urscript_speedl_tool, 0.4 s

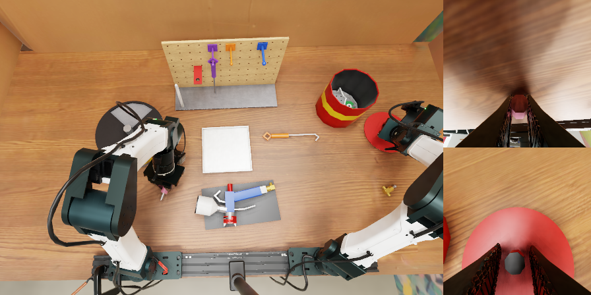R 546 772 340, 27 77 57, 90 1 -44, 37. L -184 785 148, -12 91 -39, 95 -1 -31, 18. Camera 801, -1 94 34, 100 1 0

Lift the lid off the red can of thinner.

speedl(in_tool([-0.001, -0.001, 0.001, 0.00, 0.00, 0.00]), a=5) # right
rq_move(156) # right
speedl(in_tool([-0.001, 0.001, 0.000, 0.01, 0.00, 0.00]), a=5) # left
rq_move(255) # left
